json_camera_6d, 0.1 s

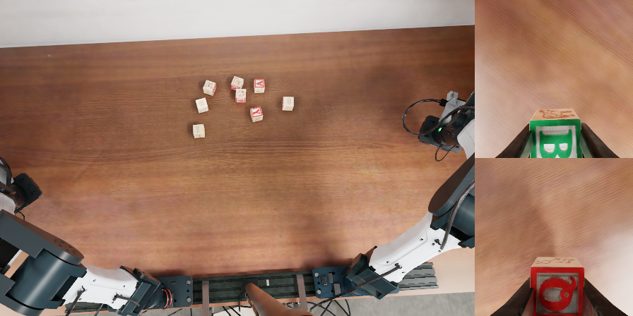R 525 -63 917, 15 -5 99, 93 35 -12, 29. L -539 88 848, -30 -2 95, 76 -61 23, 30. Camera 897, -1 -34 -94
{"right": {"position": [0.525, -0.063, 0.917], "rotation": [0.344, -0.934, -0.095, 0.928, 0.353, -0.121], "gripper": 0.029}, "left": {"position": [-0.539, 0.088, 0.848], "rotation": [-0.574, -0.795, -0.195, 0.761, -0.606, 0.230], "gripper": 0.030}}

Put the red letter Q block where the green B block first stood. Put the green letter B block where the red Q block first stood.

{"right": {"position": [0.535, -0.054, 0.936], "rotation": [0.364, -0.926, -0.101, 0.917, 0.376, -0.136], "gripper": 0.000}, "left": {"position": [-0.538, 0.107, 0.878], "rotation": [-0.611, -0.776, -0.157, 0.744, -0.631, 0.220], "gripper": 0.000}}
